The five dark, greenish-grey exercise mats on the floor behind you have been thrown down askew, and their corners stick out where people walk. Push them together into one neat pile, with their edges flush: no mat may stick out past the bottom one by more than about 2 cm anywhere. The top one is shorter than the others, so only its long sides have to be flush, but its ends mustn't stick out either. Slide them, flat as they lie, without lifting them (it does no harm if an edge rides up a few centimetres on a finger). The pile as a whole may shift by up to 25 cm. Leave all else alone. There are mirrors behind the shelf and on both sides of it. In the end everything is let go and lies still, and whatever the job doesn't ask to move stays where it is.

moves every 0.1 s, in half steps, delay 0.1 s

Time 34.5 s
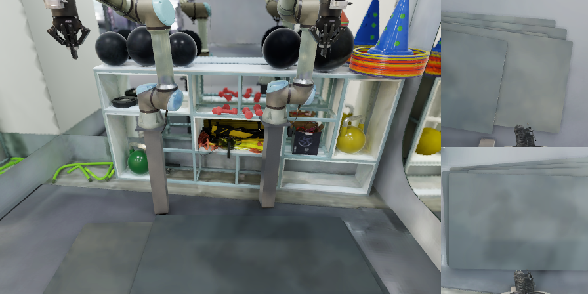C527 R594532506500600498400500502000 L373533490501600498401500484000

R588634506500534500500 L425632487500466500500
R586634506500532500500 L423634488500466502500
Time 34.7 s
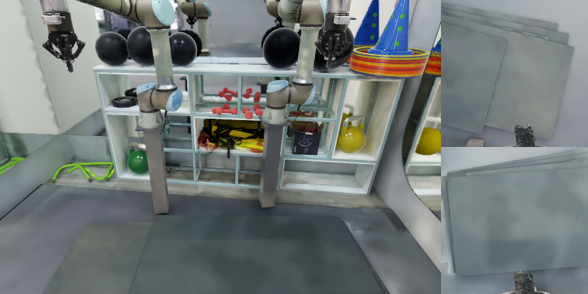C527 R601544506500600498401500512000 L367544489501600498404500473000

R586634506500534498500 L425636487500466502500
R586634504500532498500 L425636487500466500500
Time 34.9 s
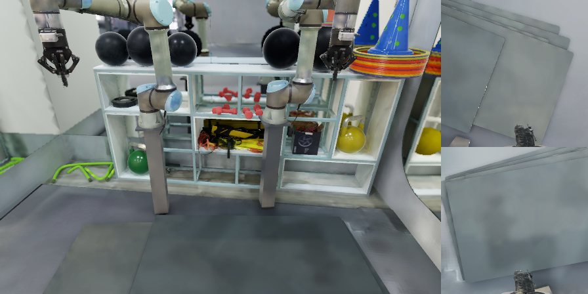C527 R607553507500600498402500520000 L362553488501600498406500466000

R588636504502534498500 L423636489500468500500
R588636504502532500500 L425636487500468500500
